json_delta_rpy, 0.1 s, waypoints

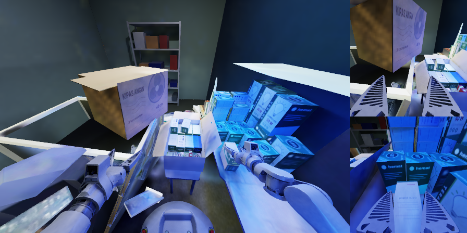R 479 -370 143, 82 -11 -56, -14 -99 -1, 88. L 350 259 286, 94 0 -35, -1 -100 -2, 119. Base. Camera 51 25 716, 81 0 -58, 0 -100 0

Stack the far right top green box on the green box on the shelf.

{"right": {"position": {"x": 0.0, "y": 0.0, "z": 20.0}, "grip": 0.77}, "left": {"position": {"x": 0.2, "y": 0.0, "z": -0.1}}, "base": {"forward": -0.2, "left": -0.1, "turn_left": 0.0}}
